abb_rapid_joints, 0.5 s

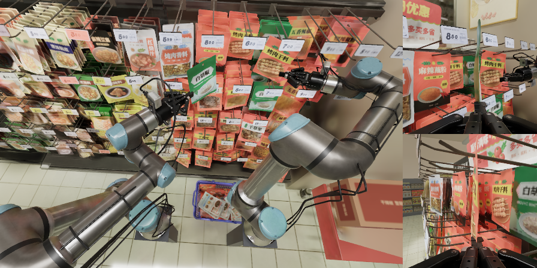R joints 46 -74 71 -18 -22 -338, 591 -302 1341, 40 91 -13, 91 -41 -4, 1. L joints 53 -126 137 -186 -97 -179, 387 98 1391, 72 -69 -9, -69 -72 0, 1. Camera -129 43 1941, 53 1 -85, 5 -100 2
T_ROB_R: MoveAbsJ [45.8,-73.7,70.8,-18.0,-21.8,-338.2], vmax, fine, tool0;
T_ROB_R: g_MoveTo 0.8;
T_ROB_L: MoveAbsJ [53.4,-126.3,136.9,-185.5,-96.8,-179.5], vmax, fine, tool0;
T_ROB_L: g_MoveTo 0.7;

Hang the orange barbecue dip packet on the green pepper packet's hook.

T_ROB_R: g_MoveTo 25.8;
T_ROB_L: g_MoveTo 0.0;
